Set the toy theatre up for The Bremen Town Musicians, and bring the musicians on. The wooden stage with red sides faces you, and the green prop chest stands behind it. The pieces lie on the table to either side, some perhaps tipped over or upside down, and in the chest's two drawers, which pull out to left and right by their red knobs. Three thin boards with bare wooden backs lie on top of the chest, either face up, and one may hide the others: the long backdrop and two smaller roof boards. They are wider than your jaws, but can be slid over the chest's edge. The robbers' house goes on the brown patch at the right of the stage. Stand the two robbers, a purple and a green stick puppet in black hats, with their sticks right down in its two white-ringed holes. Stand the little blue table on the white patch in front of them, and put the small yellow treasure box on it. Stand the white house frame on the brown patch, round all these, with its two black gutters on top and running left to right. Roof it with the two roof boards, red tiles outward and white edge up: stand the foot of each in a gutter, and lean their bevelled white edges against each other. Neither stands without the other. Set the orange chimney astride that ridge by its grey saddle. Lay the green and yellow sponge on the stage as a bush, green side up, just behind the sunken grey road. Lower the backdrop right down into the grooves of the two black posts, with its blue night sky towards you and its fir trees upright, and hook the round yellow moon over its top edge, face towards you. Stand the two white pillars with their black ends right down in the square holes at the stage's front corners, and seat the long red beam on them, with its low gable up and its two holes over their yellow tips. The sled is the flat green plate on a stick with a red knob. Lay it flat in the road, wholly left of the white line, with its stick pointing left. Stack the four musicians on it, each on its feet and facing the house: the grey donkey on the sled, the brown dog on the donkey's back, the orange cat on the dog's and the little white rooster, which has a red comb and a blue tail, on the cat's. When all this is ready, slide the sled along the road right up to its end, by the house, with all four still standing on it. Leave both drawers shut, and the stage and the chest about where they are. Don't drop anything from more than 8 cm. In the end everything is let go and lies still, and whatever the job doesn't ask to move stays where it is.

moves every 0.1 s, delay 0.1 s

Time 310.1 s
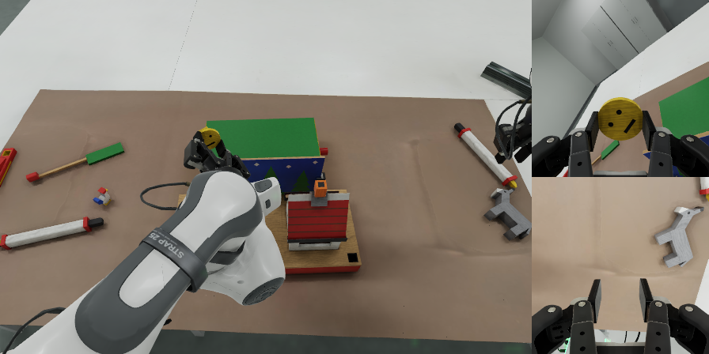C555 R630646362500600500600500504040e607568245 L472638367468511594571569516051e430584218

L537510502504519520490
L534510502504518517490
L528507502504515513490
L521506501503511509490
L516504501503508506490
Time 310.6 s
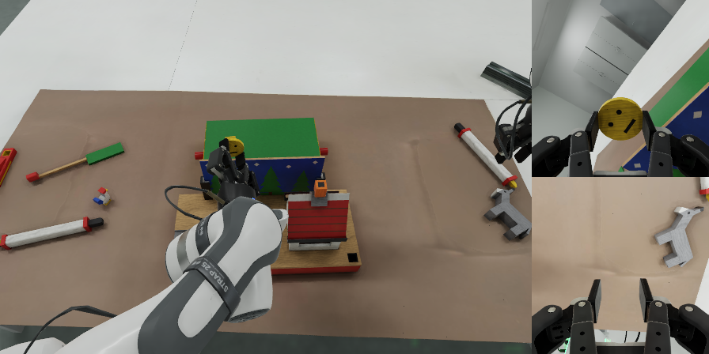C555 R630646362500600500600500504040e607568245 L483645368487504599555584504051e435587218

L513503501503506503490
L512502501503505502490
L511501501502504501490
L511500501502504501490
L511499501502504500490
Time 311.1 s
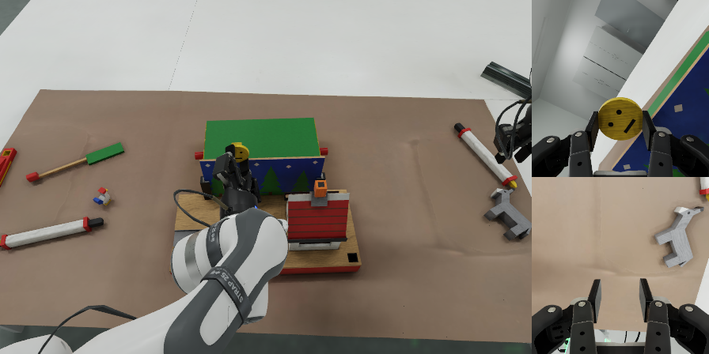C555 R630646362500600500600500504040e607568245 L486649368492502600550587502051e438588218

L512499501503504500490
L511497501503504499490
L510494501503503499490
L509491501503503499490
L509489501502503499490
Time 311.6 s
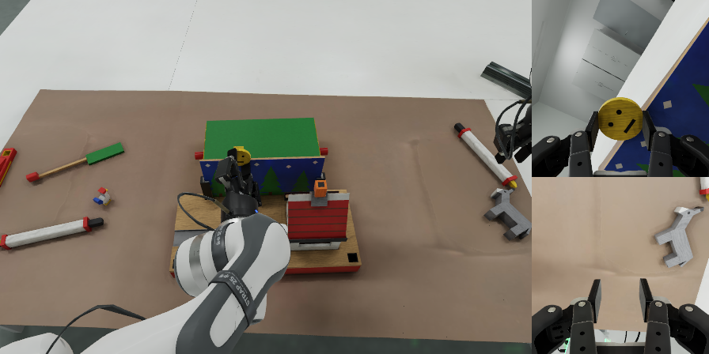C555 R630646362500600500600500504040e607568245 L486652368493502600548588501051e440589219

L509489500502503498490
L509489500502503498490
L508489500502502498490
L507490501
L505492500
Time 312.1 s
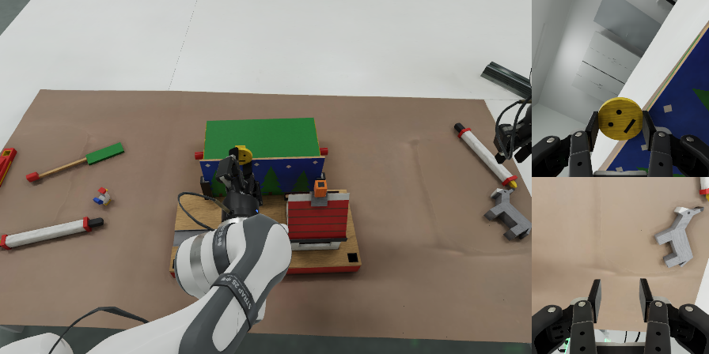C555 R630646362500600500600500504040e607568245 L488651368495501600549587502051e440590218

L503496500
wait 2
L499502500
L499502500
L499502500
L499502500
L499502500
L499502500
L499502500
L499502500
L499504500
L499506500
L499507500
L499509500
L499511500
L499512500499499500490
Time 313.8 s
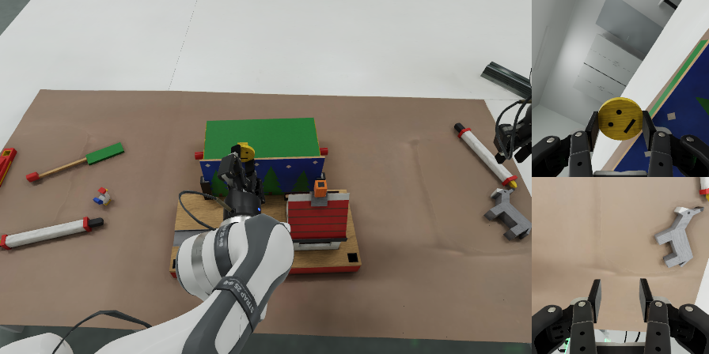C555 R630646362500600500600500504040e607568245 L489649368496500600550587502051e441591217

L499512501
L498511501
L498510502
L498510502499498500490
L498508503
